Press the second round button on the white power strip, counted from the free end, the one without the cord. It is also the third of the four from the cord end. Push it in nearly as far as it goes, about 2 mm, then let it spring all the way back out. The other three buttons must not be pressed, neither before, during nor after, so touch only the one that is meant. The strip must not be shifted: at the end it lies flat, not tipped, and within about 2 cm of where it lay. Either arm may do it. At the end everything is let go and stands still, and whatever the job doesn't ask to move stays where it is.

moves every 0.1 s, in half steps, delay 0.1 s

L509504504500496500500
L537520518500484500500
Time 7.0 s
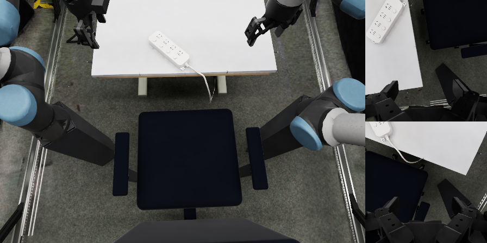C572 R565641360499600500593501536085 L443640364502600500487500401085

L573544539500468502500
L613578566500448502500
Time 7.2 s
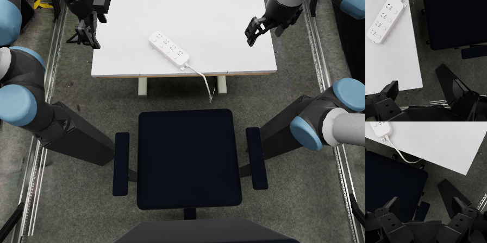C572 R565641360499600500593501536085 L445641365502600500489500401085

L647616595500430502500
L665656620500416502500
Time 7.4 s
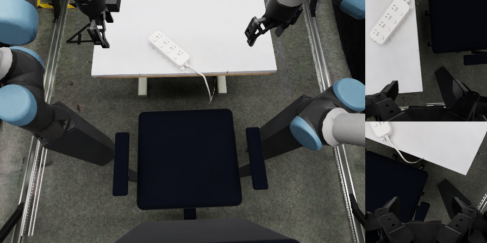C572 R565641360499600500593501536085 L451644368502600500499500400085

L631634601500430502500
L628662615500424502500
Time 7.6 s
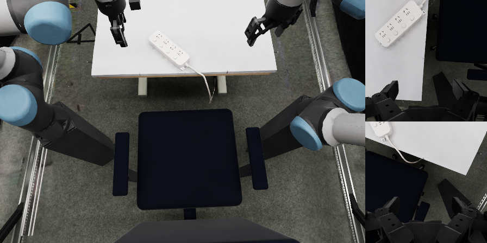C572 R565641360499600500593501536085 L461652374502600500515500401085

L617686625500420502500
L588652601500436502500
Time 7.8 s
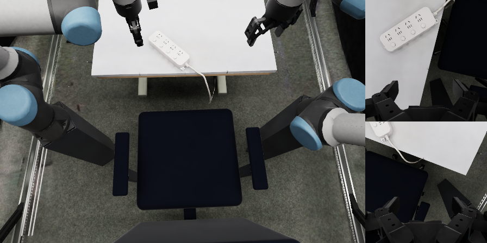C572 R565641360499600500593501536085 L469661381501600500530500405085

L580672607500434502500
L564678605500436502500
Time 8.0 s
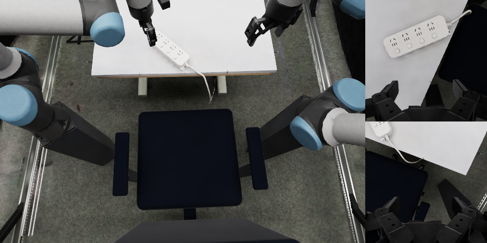C572 R565641360499600500593501536085 L475671388501600501544500410085

L553674600500438502500
L537648584500448502500
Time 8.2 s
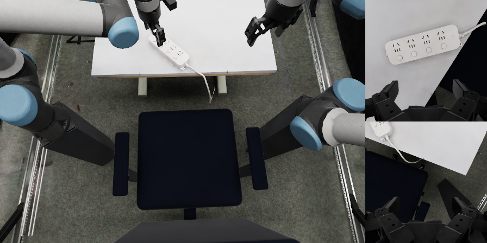C572 R565641360499600500593501536085 L480681394501600501555500417085

L523604557500464502500
L510566535500478502500
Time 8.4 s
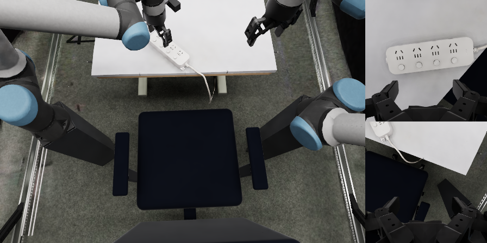C572 R565641360499600500593501536085 L482691399500600501565500424085

L503536519500488502500
L499520510
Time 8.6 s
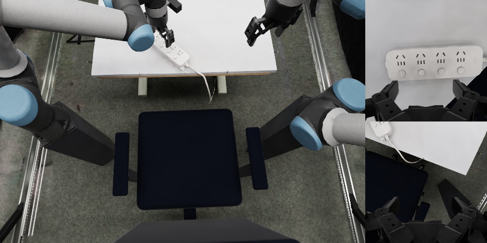C572 R565641360499600500593501536085 L483695401500600500569500427085

L499510506
L498506501
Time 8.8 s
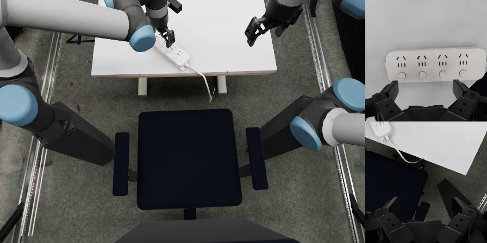C572 R565641360499600500593501536085 L483697402500600500570500428085

hold
hold
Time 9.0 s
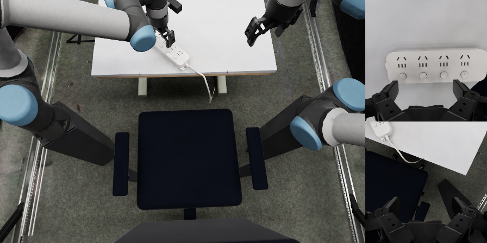C572 R565641360499600500593501536085 L483697402500600500570501429085

hold
hold
L498504500500502500460
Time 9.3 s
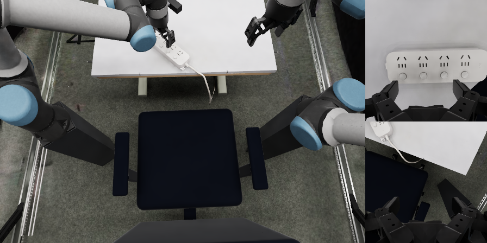C572 R565641360499600500593501536085 L483697402499600500570501429085

L498510501500502500460
L498514501500502500460
